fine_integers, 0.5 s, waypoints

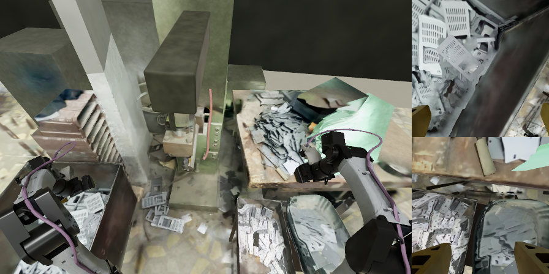R 393 -342 180, 32 7 -94, 23 -97 1, 52. L 291 578 89, 31 8 -95, 58 -81 12, 94. Camera -50 28 822, 70 5 -72, 8 -100 1
39329,-34185,18039,-30478,-3655,-5216,5230,29101,57770,8939,29220,9709,4995,9440

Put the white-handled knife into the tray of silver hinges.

47845,-32798,10807,-29938,-6417,-3968,5174,29871,65206,-9266,26393,16266,3552,9440
